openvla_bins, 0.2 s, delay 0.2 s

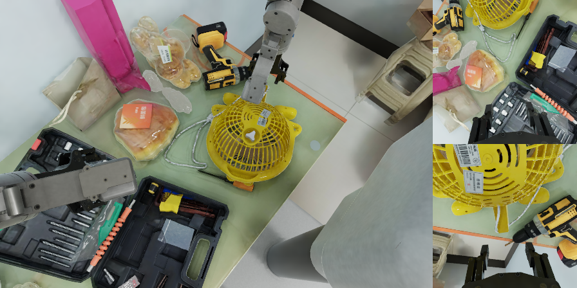R 128 -177 720, 3 24 97, -93 -35 12, 54. L -188 52 456, 24 -5 97, 22 98 0, 49. Camera 758, 0 -41 -91

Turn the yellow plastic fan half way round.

128 128 128 128 129 128 187 128 128 128 128 128 128 177
